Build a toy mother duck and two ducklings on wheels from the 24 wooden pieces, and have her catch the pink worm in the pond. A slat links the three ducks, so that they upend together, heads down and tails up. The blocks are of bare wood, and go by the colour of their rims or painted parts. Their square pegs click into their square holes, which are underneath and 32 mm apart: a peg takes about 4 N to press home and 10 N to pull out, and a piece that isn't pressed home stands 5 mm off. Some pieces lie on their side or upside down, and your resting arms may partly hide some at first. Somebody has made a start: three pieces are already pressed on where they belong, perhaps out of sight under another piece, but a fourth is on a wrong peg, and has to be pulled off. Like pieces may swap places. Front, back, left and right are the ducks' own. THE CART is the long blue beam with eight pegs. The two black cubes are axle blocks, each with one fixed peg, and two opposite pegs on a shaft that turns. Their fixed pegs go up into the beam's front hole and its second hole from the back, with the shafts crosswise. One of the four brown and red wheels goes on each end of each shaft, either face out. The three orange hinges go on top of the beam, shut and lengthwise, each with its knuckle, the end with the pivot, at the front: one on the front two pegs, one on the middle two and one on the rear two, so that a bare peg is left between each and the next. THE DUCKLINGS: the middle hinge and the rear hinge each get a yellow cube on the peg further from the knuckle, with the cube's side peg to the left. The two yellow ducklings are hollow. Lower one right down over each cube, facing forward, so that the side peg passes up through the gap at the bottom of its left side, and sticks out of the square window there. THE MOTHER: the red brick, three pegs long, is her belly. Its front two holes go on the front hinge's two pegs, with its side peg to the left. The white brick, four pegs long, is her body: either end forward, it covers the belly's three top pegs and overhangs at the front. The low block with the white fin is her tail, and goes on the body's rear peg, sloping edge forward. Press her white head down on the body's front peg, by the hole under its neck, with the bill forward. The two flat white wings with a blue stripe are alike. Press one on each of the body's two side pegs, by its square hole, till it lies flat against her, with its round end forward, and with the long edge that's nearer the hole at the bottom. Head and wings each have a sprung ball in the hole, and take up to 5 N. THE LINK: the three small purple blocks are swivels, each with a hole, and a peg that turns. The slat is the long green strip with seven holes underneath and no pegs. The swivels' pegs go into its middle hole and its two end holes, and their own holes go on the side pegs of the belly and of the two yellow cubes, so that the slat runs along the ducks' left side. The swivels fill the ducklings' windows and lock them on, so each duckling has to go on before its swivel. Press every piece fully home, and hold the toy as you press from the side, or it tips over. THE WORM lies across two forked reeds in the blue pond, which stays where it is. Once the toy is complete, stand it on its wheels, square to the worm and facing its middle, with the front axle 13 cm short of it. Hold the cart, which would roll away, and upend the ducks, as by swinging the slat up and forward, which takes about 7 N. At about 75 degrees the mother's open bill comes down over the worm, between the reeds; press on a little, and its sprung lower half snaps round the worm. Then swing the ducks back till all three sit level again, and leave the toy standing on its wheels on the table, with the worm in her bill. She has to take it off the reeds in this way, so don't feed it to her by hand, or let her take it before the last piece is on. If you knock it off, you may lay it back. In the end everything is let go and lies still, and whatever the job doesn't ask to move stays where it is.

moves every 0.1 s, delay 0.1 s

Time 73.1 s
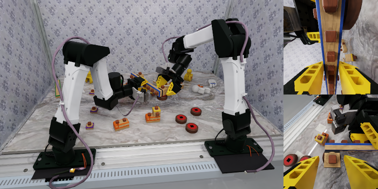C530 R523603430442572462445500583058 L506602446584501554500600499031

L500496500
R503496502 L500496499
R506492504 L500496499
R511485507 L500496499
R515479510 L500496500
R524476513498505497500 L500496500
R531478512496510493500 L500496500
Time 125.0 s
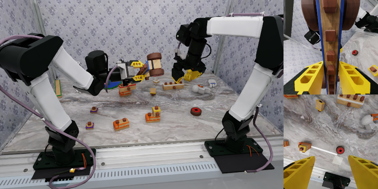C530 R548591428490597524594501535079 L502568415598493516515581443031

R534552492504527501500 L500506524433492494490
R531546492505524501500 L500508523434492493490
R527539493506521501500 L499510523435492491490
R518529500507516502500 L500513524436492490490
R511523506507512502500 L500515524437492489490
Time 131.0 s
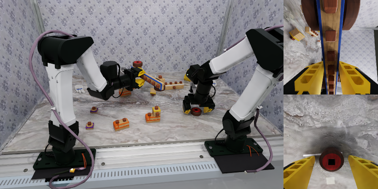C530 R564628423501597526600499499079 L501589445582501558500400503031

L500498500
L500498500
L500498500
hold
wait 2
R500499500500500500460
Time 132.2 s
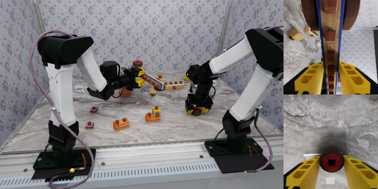C530 R564629423500597526600500500051 L501588445582501558500400502031

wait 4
R500486501
R499472501500499500490
R492449508501491501490
R485433513502483501490
R478425513501474501490
R474426507499467499490
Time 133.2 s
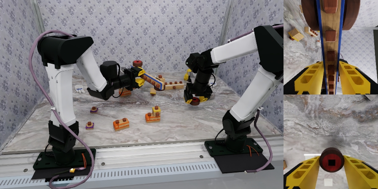C530 R561617428498596529600500505051 L501588445582501558499400502031

R465432497496463498490
R458440490494460496490
R447451481492458494490
R443457475492459494490
R445465470492462494490
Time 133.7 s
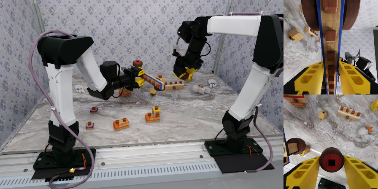C530 R543584435483594529586500551051 L501588445582501558499400502031

R450470467493466494490
R465485469494474494490
R476497473494480495490
R490504481495488495490
R496504488496493497490
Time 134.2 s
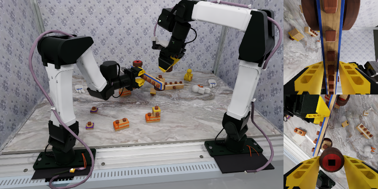C530 R525574427478596519561499579051 L501588445582501558499400502031

R497501493498496498490
R497499494498497499490
R497499494
R497499495
R497500495
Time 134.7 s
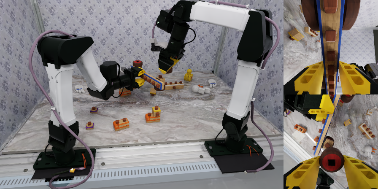C530 R525575426479596517559499581051 L501588445582501558499400502031

R499500496
R499500498
hold
hold
hold
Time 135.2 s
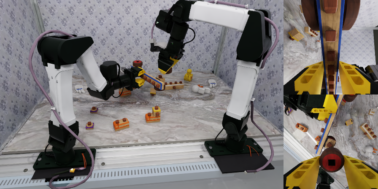C530 R524575425479597515557500582051 L501588445582501558499400502031

hold
R497501502500512501490
R495501503500524501490
R493503505500534500490
R494503508500539500490
R497504511501541499490
R499505511502541499490
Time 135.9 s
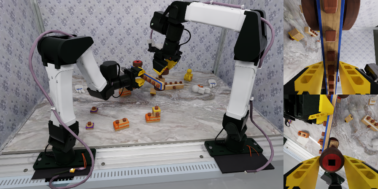C530 R521576423482597516573503569051 L501588445582501558499400502031

R501505511502538499490
R501505510502535499490
R502504511503530498490
R502503509503526498490
R504503508503521498490
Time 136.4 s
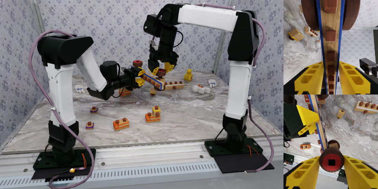C530 R517578425489597520594504533051 L501588445582501558499400502031

R506502507503517498490
R507501507503512497490
R507500506503508497490
R506500505503506497490
R507500505503505497490
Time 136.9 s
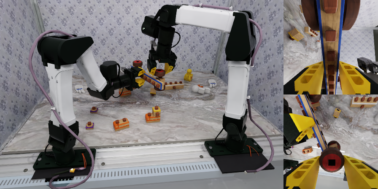C530 R517579426492597521598504520051 L501588445582501558499400502031

R507500505503504497490
R506500504503503497490
R504500503502502498490
R503501502
hold
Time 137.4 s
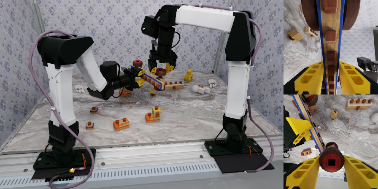C530 R518579427495597524599501517051 L501588445582501558499400502031

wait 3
R500501498
R500501497500500499490
R500501497
R500501498
R501501499
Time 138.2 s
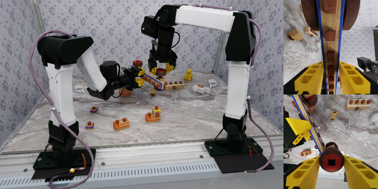C530 R518579427495597525599501517051 L501588445582501558499400502031

R501502499
R501502499
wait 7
R499502500499500499490
R499505501
R498508501498500498490
R498507502
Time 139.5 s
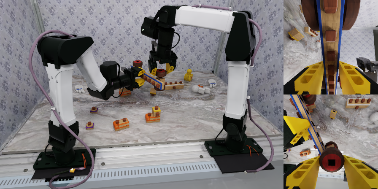C530 R518579427496597524599500517051 L501588445582501558499400502031

R498506502
R498504501
R498502500
R498502500
R498501500
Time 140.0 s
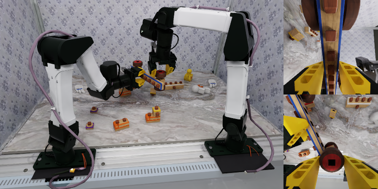C530 R518581427498597523599498517051 L501588445582501558500400502031

R499501500
R499499500
R498499501
R498499501
hold
R498499501
R499499501
R498499500
R499499500
R499499501
R499499500
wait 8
R500503499499499500490 L500493500502500498490
R501507497499499499490 L500487500503500496490
R501507498 L500487500503500496490
R503510496498499498490 L500482500505500495490
R504512495497499498490 L500478500506500494490
R504514494497499497490 L500475500507500493490
R504514494497499497490 L500475500507500493490
R505514494497499497490 L500472500507500493490
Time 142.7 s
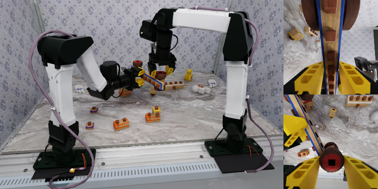C530 R518582427499597522599497517051 L501588445582501558499400502031

R506515493496499497490 L500469500508500492490
R506516492496499497490 L500466500509500491490
R507517492496499496490 L500463501510500490490
R506517492496499496490 L499462501510500490490
R506516492495499496490 L500462501510500490490
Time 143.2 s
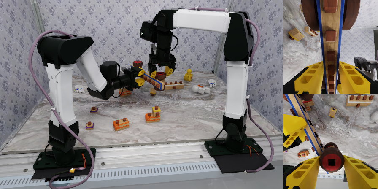C530 R518583427498597523599498517051 L501588445582501558499400502031

R506516492495499496490 L500462500510500490490
R506516492495499496490 L500462500510500490490
R506516492495499496490 L500462501510500490490
R506516492495499496490 L500462501510500490490
R506516492495499496490 L500463500510500490490
R506516492495499496490 L500463501510500490490
R506517492495499496490 L500463501510500491490
R506518492495499496490 L500464501511500492490
R506518492495499495490 L500464500511500492490
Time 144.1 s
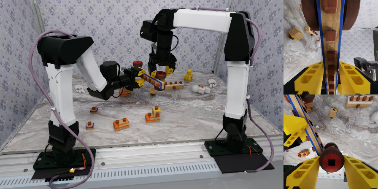C530 R518582427498597523599499517051 L501588445582501558498400504031

R506519492495499495490 L500465500511500492490
R506520491494499495490 L499467500510500492490
R505521491494499495490 L499469499510500493490
R505522491493499494490 L499470499509500493490
R505523491493499494490 L499471498509500493490
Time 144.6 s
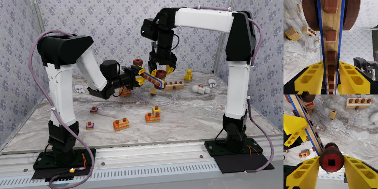C530 R518581427497597525599499516051 L502587445582499558498400502031

R505524491493499494490 L499473498509500493490
R505524491493499494490 L499473498509500493490
R505525491493499494490 L499473498509500493490
R505526491492499493490 L499474498509500494490
R505527491492499493490 L499475498509500494490
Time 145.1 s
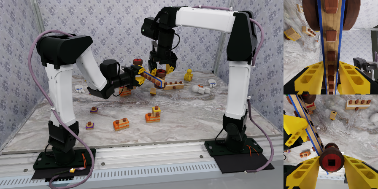C530 R518580427496596526599500516051 L502586445582499558497400502031

R505527491492499493490 L499476498510500494490
R505528490492499493490 L500476498510500494490
R505528490492499493490 L500476498510500494490
R503514495496499496490 L499489500506500498490
R501501500500500500490 L499502501501500501490
R500502499499500500529
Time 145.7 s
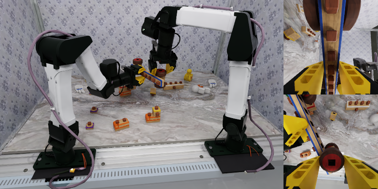C530 R518579427495596527599501516051 L502585445581499558496400503031

R501506498498500499529 L500505499
R500510497497499498524 L499512498501500503490
R499516495495499497500 L501520496501501506490
R503517496496499495500 L501533495501501511490
R507519493495499493500 L501543495499500513490
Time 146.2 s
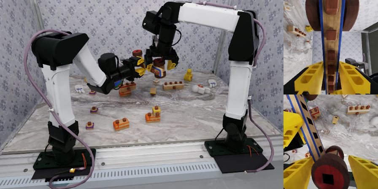C530 R516575429489595529599506516079 L501574447580488558485401500031

R508513493496499493500 L501545495498500514490
R508501494498499494500 L501553497496500516490
R507485494500500497500 L501555497494500517490
R508475493 L501553498494500516490
R512466497 L501547500495499515490
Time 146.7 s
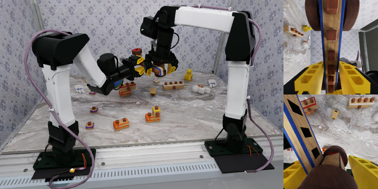C530 R517579426494597524599502517079 L501574446580486558484401498031

R517463500503501500500 L501537501497499513490
R532467510504503501500 L510519513499499517490
R545471519505505502500 L519503525501499521490
R559470526508506504500 L532492536505500531490
R564463523511505507500 L539483542508502538490
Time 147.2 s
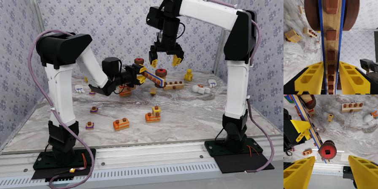C530 R524570431495597525599502511079 L504585449582504558503400504031

R566462516513503507500 L536491534509504544490
R564465514514502507500 L530508526508505549490
R563474511514501504500 L521527515505507552490
R563481510514501503500 L516536506503510554490
R561489506513501501500 L508532496504514553490
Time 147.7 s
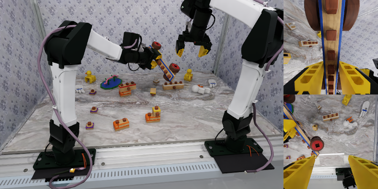C530 R553562437496594533600505498079 L521576462578532554546412486031

R560494504513501499500 L504522490506517551490
R557503500511500498500 L498517482506521549490
R555509498509500497500 L493516477505524548490
R550515495508500497500 L487521471503527547490
R546517493507500497500 L482524466501528546490
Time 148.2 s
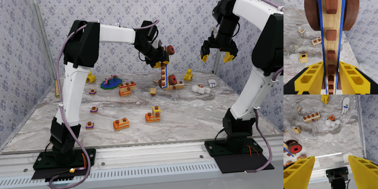C530 R581569434503594533599502487079 L527580459562566542578450463031

R537514493508499498500 L476531462498530545490
R531509494509498498500 L473534460495531545490
R523504497510497498500 L470548459491531544490
R519502498510497497500 L467559460487530543490
R511496503510496497500 L464567460484527540490
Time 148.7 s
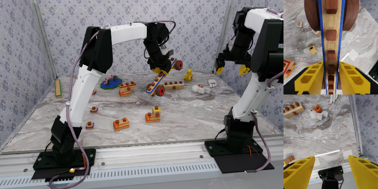C530 R595580427505596528598500482079 L526591449537590524574487434031

R505491506510496498500 L464566464483524536490
R502488509511497498500 L469551472487518527490
R501488508510498498500 L475536480492512518490
R502488507510498498500 L480517485495507512490
R501488506509499498500 L483508488496504509490
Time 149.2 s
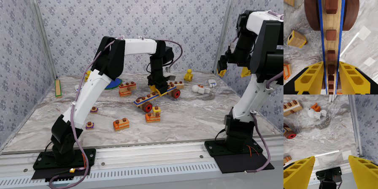C530 R597581427505595530599500484079 L519614441511599504560497420031

R501489505508499499500 L488499492498503507490
R501494504505499499500 L489498492498503506490
R501498503 L489498492498502506490
R500500502 L489498491498502506490
L489498492497501505490
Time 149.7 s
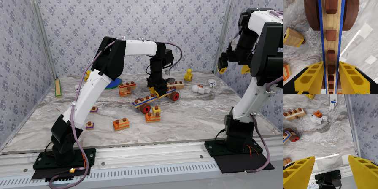C530 R597578428506593537599499485079 L518616441509600504558498418031

L491497492497501504490
L491497493497500504490
L493497494498500503490
L496497497
L499497499
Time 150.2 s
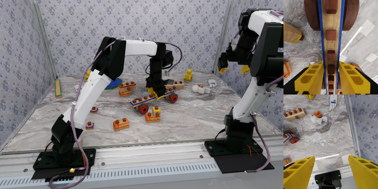C530 R598578429506593537599499485079 L516616439505600502557499418031

L501497500
L501497501
L501497501
L501497501
L501497501
L501497501
L502497501
L501497501
L501497501
L501497501
L501497501
L501497501
L501497501
L501500501
L501504501502499498490
L501505501502499498490
L501507501502499498490
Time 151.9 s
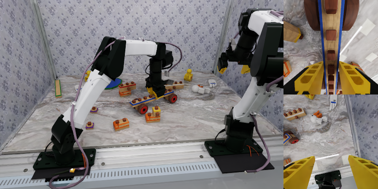C530 R597578429506593537599499485079 L515616438504600502557499418031

L502506502
L501506501
L501505501
L500505500
L500504500
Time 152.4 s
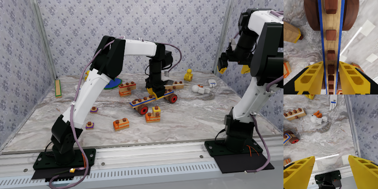C530 R597578429506593537599499485079 L516617439505600503557499418031

L500504500
L500504500
L500502500
hold
hold
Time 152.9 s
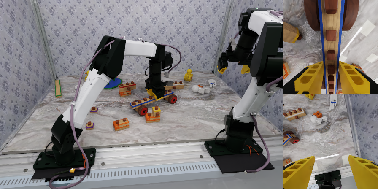C530 R597578429506593537599499485079 L516618438505600503557499418031

hold
hold
hold
L500500500500500500528
L500500500500500500528
L500500500500500500524
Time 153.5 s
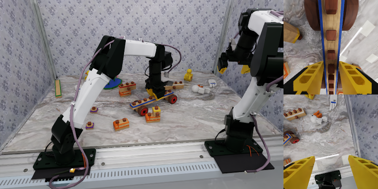C530 R597578428506593537599499485079 L516617439506600503557499418046

L500503500
L499506499
L499506499
L499506499
L499506499
L499506499
L499505499
R488502511498505505500 L497489500500499500500
R475504521495510509500 L495474501
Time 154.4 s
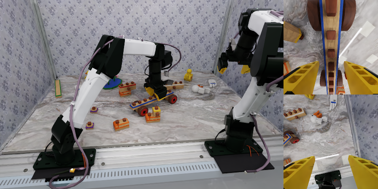C530 R597579429506593537599500485079 L516616439506600504557500418058

R453509535492517513500 L484448507505496494500
R439509543490524515500 L472425513510493490500
R430511540490529513487 L451416513512489488500
R428513534489533511487 L434417514512485487500
R426516523489534508484 L422438508509483490500
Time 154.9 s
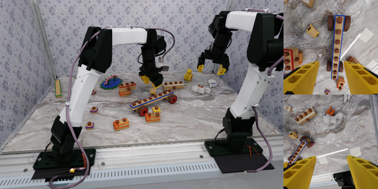C530 R574585442496597523595512470070 L507597441514598514563502422058

R425518517489534505491 L418457504507482493500
R425522507489534502495 L418475496504481495500
R425525501490533499500 L419482491504481495500
R427528491491532497500 L420487483504480495500
R429529485492532495500 L422490477504479494500
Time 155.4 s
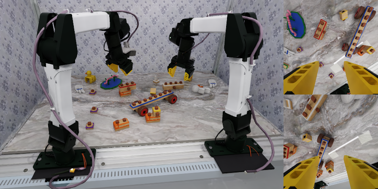C530 R540595446495599510580510441058 L471583439513596524582503443058

R439528481494529494500 L427497468504478494500
R447527481495527493500 L430503463504478494500
R467526485497522493500 L441510459505479495500
R480526491499517494500 L449514460507480495500
R494518497500512495500 L466516469508485496500
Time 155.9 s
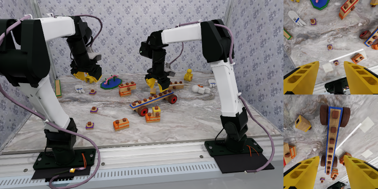C530 R515606438501600502563501422058 L439586422506595529596502474058

R499512502501507496500 L475515478508488496500
R502511503500504496500 L489507494507494497500
R502511502500502496500 L496500504506498497500
R502511501500501496500 L501495510506500497500
R502511501500501496500 L501495509505500497500
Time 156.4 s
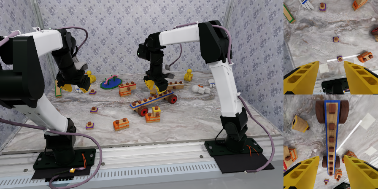C530 R514607438502600503556501417058 L430591412503594534599501487058

R502509500499501496500 L501496507504500498500
R502506500 L501496506503500498500
L501497504503500498500
L501498503
R500497499 L500498502
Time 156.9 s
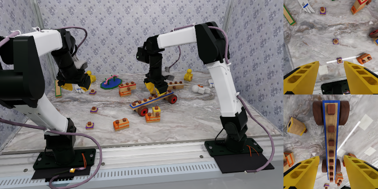C530 R514611438505600502555499417058 L430591414505593536599500487058

R500497499
R500497499
R500497499
R500497499
R500497499
R500498500
R500498500
R500498499
hold
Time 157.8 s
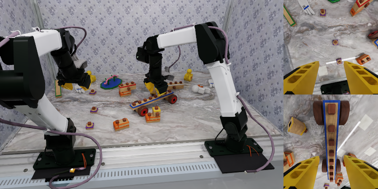C530 R514610438506600502556499417058 L431590414506593537599499488058

hold
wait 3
R500506500
R500513501
R500520501500499501500
R500526501
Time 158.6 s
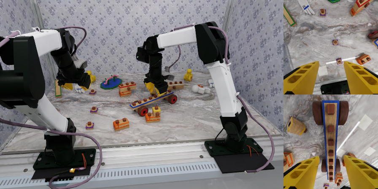C530 R515611438506600502556498417058 L431590414506593537599499488058

R498526502
R496522505502499502500
R496517505502499502500
R497515504
R498513503
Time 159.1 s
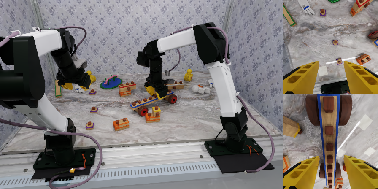C530 R515615438506600502556498417058 L431590414506593537599499487058

R498512503
R499512502
R499512502
R499511502
R499507502
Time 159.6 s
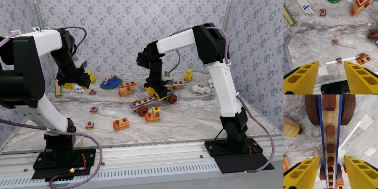C530 R515617438506600502556499417058 L431590414506593537599499487058

R499503502
hold
hold
hold
hold
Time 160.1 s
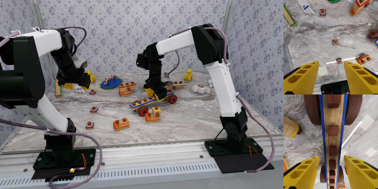C530 R514619439505600503556500417058 L431590414506593537599499487058

hold
hold
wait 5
R501500499500500500460
R501500499500500500460
R501499499500500500463
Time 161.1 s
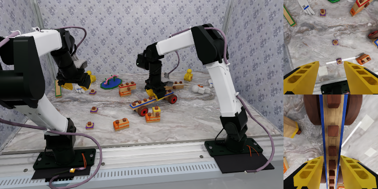C530 R514619438505600503556499417038 L431590414506593537599499487058

R500499500500500500469
R500499500500500500469
R500499500500500500469
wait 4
R500485500 L493496500499496500500
R500470500 L486492501499493500500
R504446505503489503490 L476486501499487500500
